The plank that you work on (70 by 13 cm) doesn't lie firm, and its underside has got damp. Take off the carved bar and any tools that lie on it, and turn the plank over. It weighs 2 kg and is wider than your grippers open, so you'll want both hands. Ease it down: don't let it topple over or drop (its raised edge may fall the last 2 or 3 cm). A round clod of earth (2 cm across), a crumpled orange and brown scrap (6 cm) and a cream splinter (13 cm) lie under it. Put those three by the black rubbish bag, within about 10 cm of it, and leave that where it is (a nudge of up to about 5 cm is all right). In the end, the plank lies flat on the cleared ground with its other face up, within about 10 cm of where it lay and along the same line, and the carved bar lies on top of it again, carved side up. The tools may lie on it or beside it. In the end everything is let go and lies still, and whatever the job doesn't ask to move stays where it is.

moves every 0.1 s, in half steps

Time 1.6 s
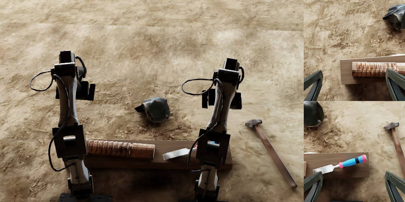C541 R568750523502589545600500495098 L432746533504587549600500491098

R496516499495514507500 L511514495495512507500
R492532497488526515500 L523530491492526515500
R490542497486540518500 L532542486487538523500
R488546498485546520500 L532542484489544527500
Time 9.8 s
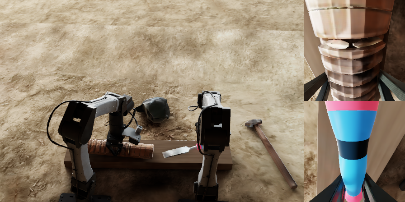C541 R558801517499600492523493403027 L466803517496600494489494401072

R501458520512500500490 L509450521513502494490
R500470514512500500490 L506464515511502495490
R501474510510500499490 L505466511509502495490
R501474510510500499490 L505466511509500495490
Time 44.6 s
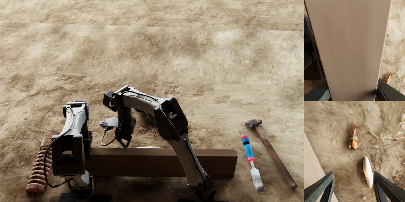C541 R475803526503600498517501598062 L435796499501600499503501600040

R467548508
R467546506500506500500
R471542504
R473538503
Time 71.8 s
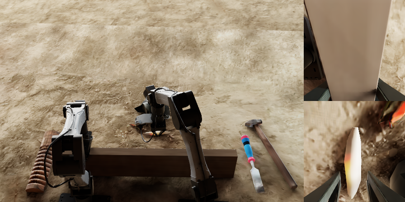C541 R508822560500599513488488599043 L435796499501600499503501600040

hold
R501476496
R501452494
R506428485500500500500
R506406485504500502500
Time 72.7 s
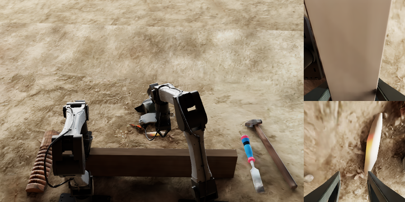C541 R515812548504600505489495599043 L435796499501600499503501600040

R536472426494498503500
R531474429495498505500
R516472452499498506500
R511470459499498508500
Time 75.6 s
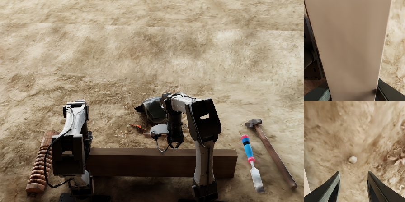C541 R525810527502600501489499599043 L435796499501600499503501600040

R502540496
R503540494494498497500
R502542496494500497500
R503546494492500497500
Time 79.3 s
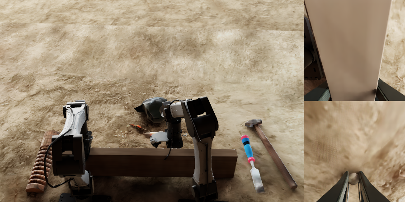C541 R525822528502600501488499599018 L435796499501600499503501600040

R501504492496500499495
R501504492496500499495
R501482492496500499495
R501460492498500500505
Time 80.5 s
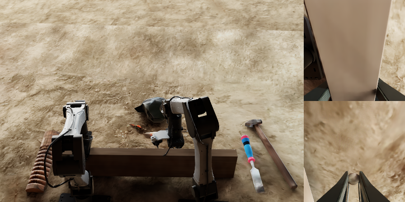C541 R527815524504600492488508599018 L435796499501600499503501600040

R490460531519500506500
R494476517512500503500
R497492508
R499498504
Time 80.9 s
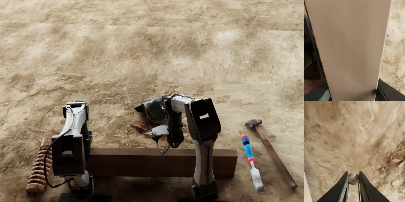C541 R526811527502600498488502599018 L435796499501600499503501600040

hold
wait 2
R503500525504496501500
R508500549508494501500
R513504572512490502500
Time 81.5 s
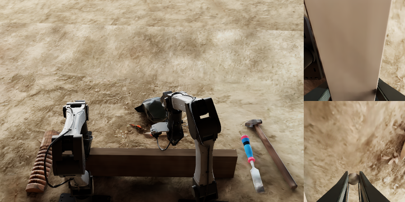C541 R525809532500600504487496599018 L435796499501600499503501600040

R516516579510486499500
R518520577508484497500
R518520579508482497500
R520518581509482495500
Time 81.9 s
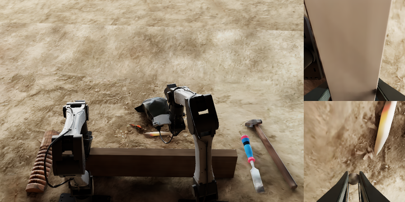C541 R527809546498599512482488598018 L435796499501600499503501600040

R520520581509482495500
R520522581511482495500
R520522581511482495500
R521530575507482495500
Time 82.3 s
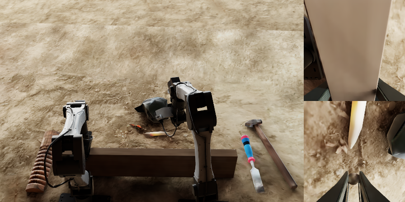C541 R529808561497598521475479594018 L435796499501600499503501600040

R518536567505484495500
R514540550503488494500
R510546534499492496500
R507550521496496498500
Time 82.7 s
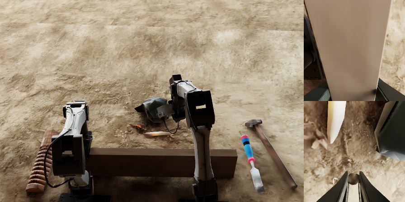C541 R530811569497597524470476592018 L435796499501600499503501600040

R508552517496498498500
R507550511494498497500
R505544509494498497500
R505542507494498497500
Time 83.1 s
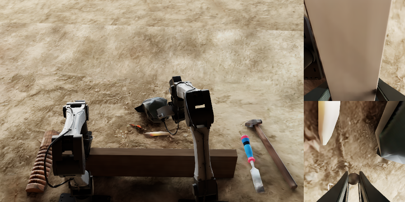C541 R530815571497597524469476592018 L435796499501600499503501600040

R507542507
R505544505
R508544503
R506540501
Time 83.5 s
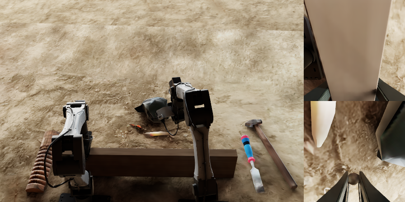C541 R530817572497597525468476592018 L435796499501600499503501600040

R506534499494500497500
R506532497494500497500
R508532497494500497500
R508532497494500497500
R506532497494500497500
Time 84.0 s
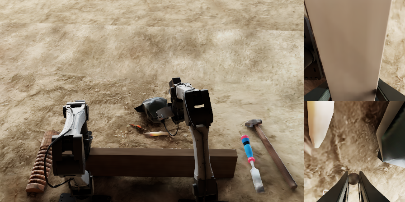C541 R530819573497597524468476592018 L435796499501600499503501600040

R507528495494500497500
R506516497
R504506497
R502504498
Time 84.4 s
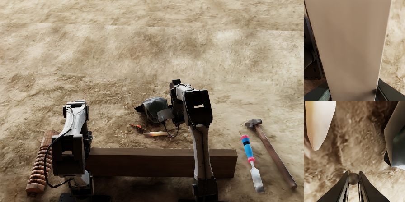C541 R531821572497597523468478592018 L435796499501600499503501600040

R502504498
R500504498
R501504496
R500504498
R501502496
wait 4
R500500498498500500520
R500500500498500500520
R500498502500500500511
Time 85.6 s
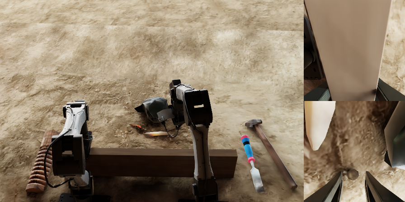C541 R531821572497597523468478592037 L435796499501600499503501600040

hold
R501476496
R502454488
R503430480
R504404482508500503500
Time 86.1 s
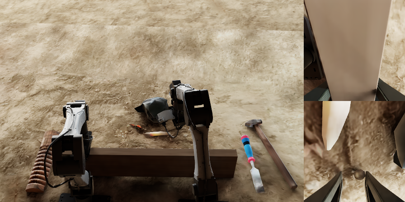C541 R531820568498598517468483593037 L435796499501600499503501600040

R506390470508504503500
R509390463508506503500
R511408449504510502500
R514426437501514504500
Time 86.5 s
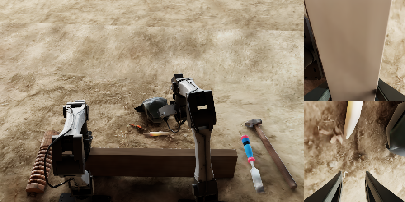C541 R533807562498598517469483593037 L435796499501600499503501600040

R517436432498516504500
R517438430498518504500
R517436432498518502540
R515438429498518502540
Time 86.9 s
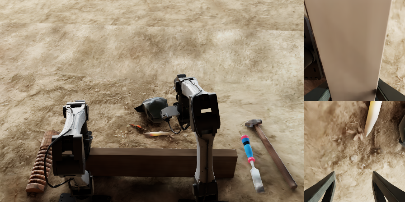C541 R536800550500599512474488596067 L435796499501600499503501600040

R515438429500518502523
R517440428500520502505
R517442428498520502500
R517444428498520502500
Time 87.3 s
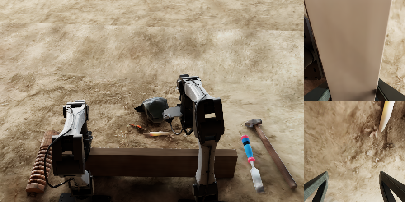C541 R538793538500600508481493598080 L435796499501600499503501600040

R515446429498518502500
R515446427498518502500
R515448427498518502500
R518450426498520502500
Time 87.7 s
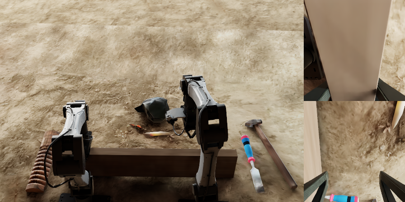C541 R541786526501600503488497599080 L435796499501600499503501600040

R518458424498520500500
R518464422498520500500
R518474420496518499500
R518480424496518499500
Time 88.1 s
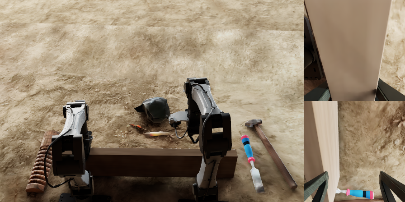C541 R544781514502600498495502600080 L435796499501600499503501600040

R511486445500514500500
R510490453502512500500
R510494453502508500500
R510494453500508500500
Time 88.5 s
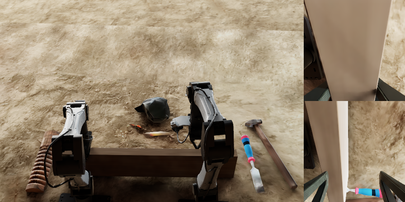C541 R546781506502600497498503600080 L435796499501600499503501600040

R509494459502506500500
R506494470502506500500
R506496472
R505496474
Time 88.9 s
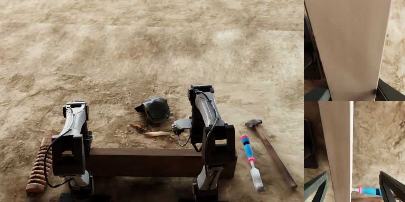C541 R546781503502600497499503600080 L435796499501600499503501600040

R506496472
R506494472
R506494472
R505494476
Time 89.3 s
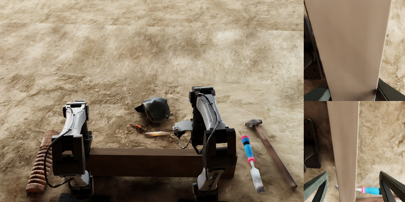C541 R547781500502600498500502600080 L435796499501600499503501600040

R502496482
R502496486
R502496486
R502494488
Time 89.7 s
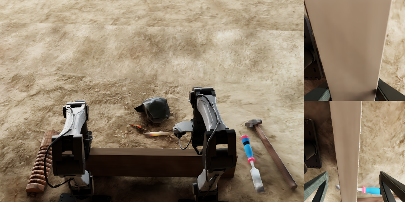C541 R547781499502600498500502600080 L435796499501600499503501600040

R502494488
R501496492
R501498494
hold
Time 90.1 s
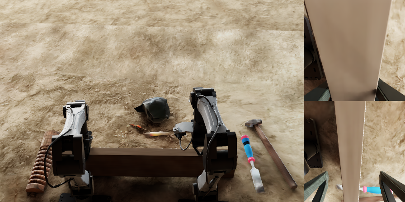C541 R547780498502600498500502600080 L435796499501600499503501600040

hold
hold
hold
hold
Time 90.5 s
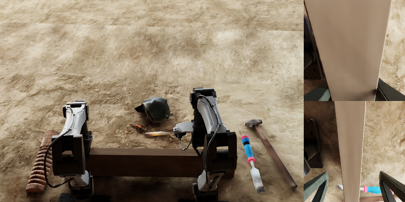C541 R547780498502600498501502600080 L435796499501600499503501600040

hold
R500524500
R500544500502500498500
R500540502
R500534502
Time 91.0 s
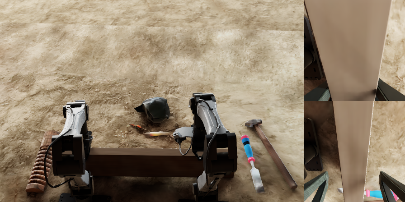C541 R548786497502600497502503600080 L435796499501600499503501600040

R498530504
R498532504
R498526504
R497520506
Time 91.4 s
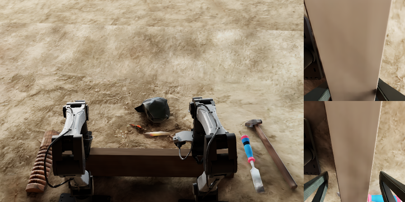C541 R548791496503600497502503600080 L435796499501600499503501600040

R497516506
R497516506
R497516506
R497516506
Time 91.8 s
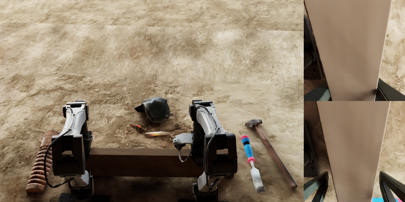C541 R548794496503600497502503600080 L435796499501600499503501600040

R497512506
R497508506
R497502508
R497500508
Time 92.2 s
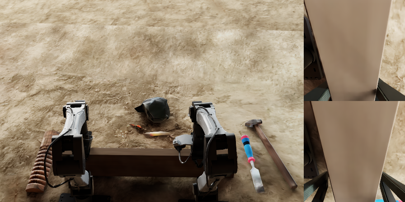C541 R548795496503600497502503600080 L435796499501600499503501600040

R497500508
R497500508
R497500506
R498500504502498500460
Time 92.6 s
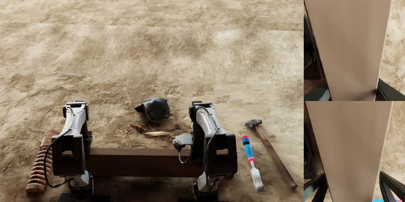C541 R548795496503600498502502600080 L435796499501600499503501600040

R498500502500498500460
R498500502500498500460
R498500502500500500460
R499500504502500500461
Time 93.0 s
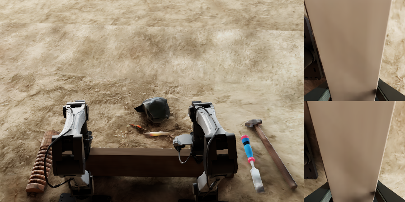C541 R548795496503600498502502600040 L435796499501600499503501600040

R499500504502500500461
R500500502500500500461
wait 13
R499500506496500499490 L501500504496500499490
R501500508490500501490 L501498508492500501490
R500496516484500500490 L500496514482500500490
R501496522478500501490 L501494520478500501490
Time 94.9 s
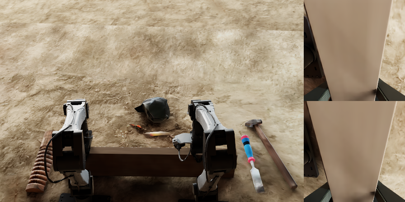C541 R548795497503600494502506600040 L435796500501600496503504600040

R501496526472500500490 L501494526471500502490
R500498528467500502490 L501498526467500502490
R500500530465502504490 L500498528465500504490
R500500530465502504490 L500500530465502504490
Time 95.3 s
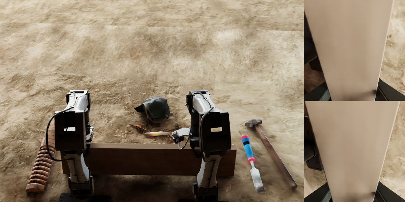C541 R548795502505596473501527596040 L435796505502597474503526597040

R499500522471502504514 L499500524473502505514
R498502516477502505507 L500500518479500503506
R499500510481502506506 L498500512483500504505
R499492506483504506500 L471498506481506520500
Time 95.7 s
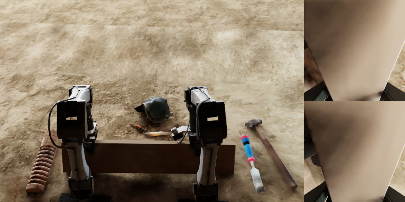C541 R548797506505592461502539592047 L441797509515593465503535594046

R499492510483504508509 L457500507472512527500
R498496514483502508509 L452504512466516530500
R500504518485502506510 L450510516474518533513
R500506518487502506506 L446512511482518532513
